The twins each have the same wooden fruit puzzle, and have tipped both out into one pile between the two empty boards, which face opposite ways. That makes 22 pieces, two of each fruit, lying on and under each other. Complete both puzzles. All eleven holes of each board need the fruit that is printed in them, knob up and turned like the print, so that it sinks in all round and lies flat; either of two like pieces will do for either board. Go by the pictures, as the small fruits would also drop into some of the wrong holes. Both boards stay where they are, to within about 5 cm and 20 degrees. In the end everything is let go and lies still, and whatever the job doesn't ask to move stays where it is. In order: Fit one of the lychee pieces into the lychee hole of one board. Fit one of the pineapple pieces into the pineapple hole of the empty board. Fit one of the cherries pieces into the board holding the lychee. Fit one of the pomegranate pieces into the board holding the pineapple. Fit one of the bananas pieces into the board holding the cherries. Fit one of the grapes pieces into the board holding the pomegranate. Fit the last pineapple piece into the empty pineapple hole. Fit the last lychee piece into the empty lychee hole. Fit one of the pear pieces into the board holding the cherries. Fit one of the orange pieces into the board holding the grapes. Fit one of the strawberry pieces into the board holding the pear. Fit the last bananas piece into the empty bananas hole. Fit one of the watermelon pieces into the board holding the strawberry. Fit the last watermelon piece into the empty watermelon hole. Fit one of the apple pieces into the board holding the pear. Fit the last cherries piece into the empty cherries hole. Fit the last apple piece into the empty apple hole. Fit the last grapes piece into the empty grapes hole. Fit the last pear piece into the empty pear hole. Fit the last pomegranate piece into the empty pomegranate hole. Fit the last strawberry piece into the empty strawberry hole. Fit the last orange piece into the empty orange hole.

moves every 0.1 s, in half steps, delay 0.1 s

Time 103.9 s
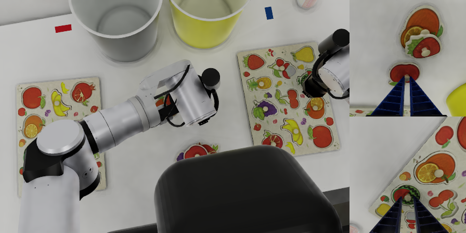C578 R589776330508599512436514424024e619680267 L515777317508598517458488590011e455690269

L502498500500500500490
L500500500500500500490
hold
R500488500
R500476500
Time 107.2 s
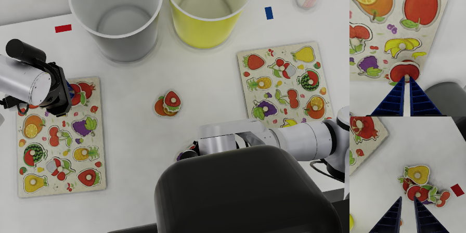C578 R520764281509599514454516412025e582700278 L433767320510598516471488595011e406676249

R459504470e449492521 L433510501500500500490
R464504475498496500500e456484526 L433510501500502500490
R471504482500494498500 L444508504
R473506481500496498500 L453508501
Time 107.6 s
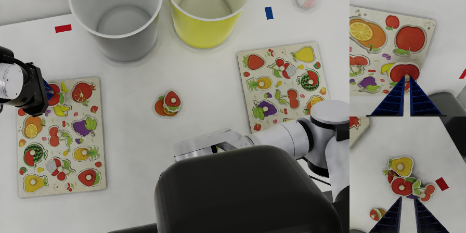C578 R512765275509599513458516411025e572700280 L420768320511598516473487596011e405677247

R478506486500496498500e468486516 L465508501500502500490
R484504489500496498500e473478523 L467508502
R487504493502494498500 L475508503502502500490
R487506491500494500500 L477506502
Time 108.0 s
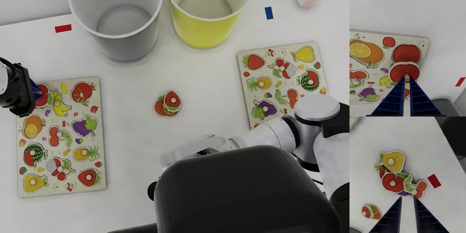C578 R507766272510599514460517410025e565698283 L413770320511598516475487596011e406677248

R489506492 L484506501500502500490
R491504494500496498500e481482517 L486508499500504500490
R491504494500494498500e480476521 L489506502
R492504500500494498500 L489506502500502500490
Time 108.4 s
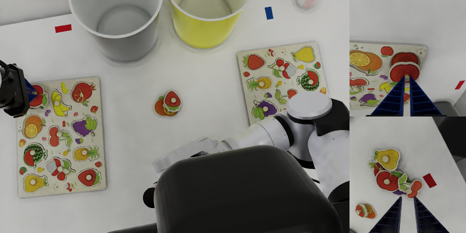C578 R505767270510599514464517408025e562697284 L410772320511598516477487596011e407678249

R494508497 L491506502
R494508497500496500500 L492506500500502500490
R496508497e492488509 L494508501
R498508498e492486511 L496508501
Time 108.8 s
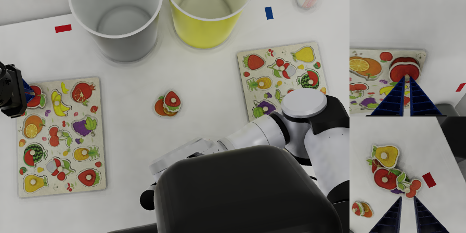C578 R504769270510599514466517407025e560696285 L408773320512598516479487597011e408678250

R502506502 L500504502
hold
hold
hold
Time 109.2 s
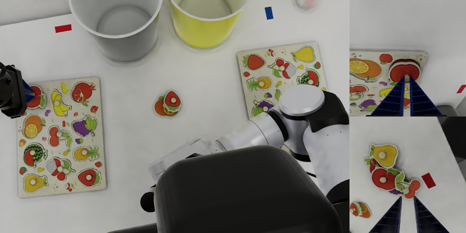C578 R504769270510598514467517407025e559694286 L408774320512598516479487597011e409679250

hold
R502504502 L498502500
R502510502 L498504500502502500490
R502510502 L498504498
R504510503498498500500 L499504496
R504512503 L498504498
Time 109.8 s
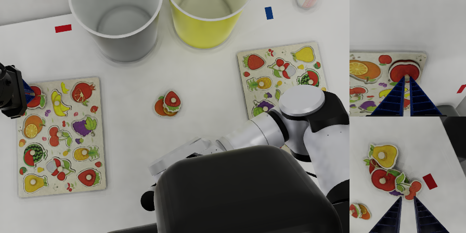C578 R504771270510599514467517407025e560694286 L408774320512598517479486597011e409679250

R504512503
R502512502 L500506498
R502512502 L500508498
R504512503 L500508498
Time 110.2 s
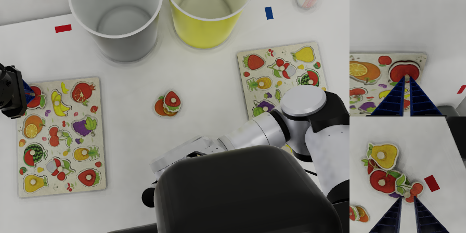C578 R504773271510599514467516407025e561694286 L408775320512598517479486597011e409680250

R504508501 L498506498
R502504500 L498506498
L498504498
L499504496
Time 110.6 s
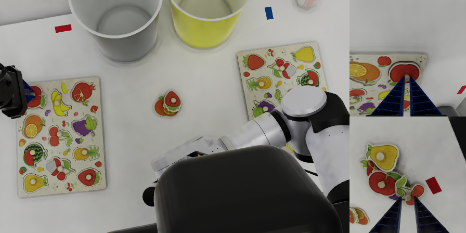C578 R504774271510599514467516407025e561695286 L408775321512598517479486597011e409680250

L499504496
L499504496
L501504496
L501504496
L499504496
L499500496
L499494496
L499494496
L498496500499502504490
L498504500
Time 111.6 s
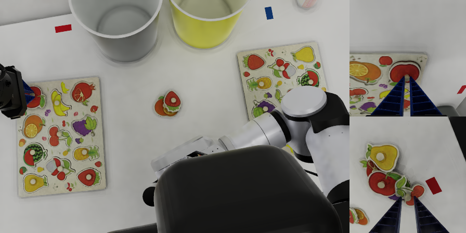C578 R504774271510599514468516407025e561695286 L407775320511598516480486597011e409680250

L500508502
L500506502
hold
hold
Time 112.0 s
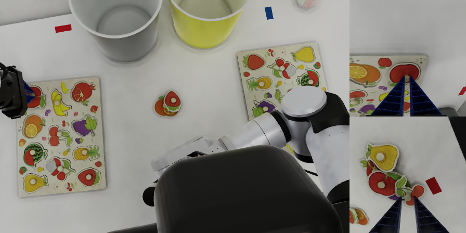C578 R504774271510599514468516407025e561695286 L407776320510598517480486597011e409680250

hold
L500496498
L500492498
L500492500506500499490
L500496502513502498490
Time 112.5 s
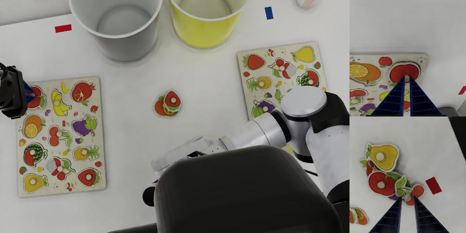C578 R504774271510599514468516407025e561695286 L407775320510598517480485597011e409680249

L500504500508502500490
L502508500
L502506500
hold
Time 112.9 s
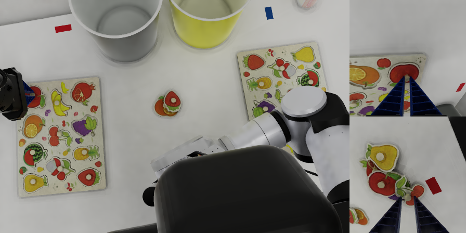C578 R504774271510599514468516407025e561695286 L407776321511597522481480596011e407680246

hold
hold
R500500500500500500476 L500500500500500500515
R500500500500500500476 L500500500500500500515
